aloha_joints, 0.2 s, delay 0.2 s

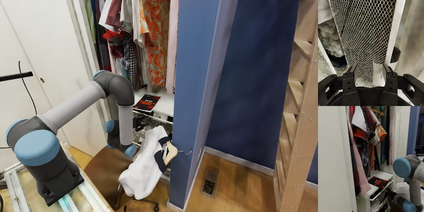R joints -173 -11 110 -261 -109 -93, 600 125 -92, 93 -22 -29, 32 10 94, 46. Camera 24 -549 636, 60 57 -56, 68 -73 -1
[-3.021, -0.191, 1.913, -4.548, -1.908, -1.628, 0.54]

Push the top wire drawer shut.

[-3.021, -0.199, 1.902, -4.533, -1.908, -1.628, 0.53]
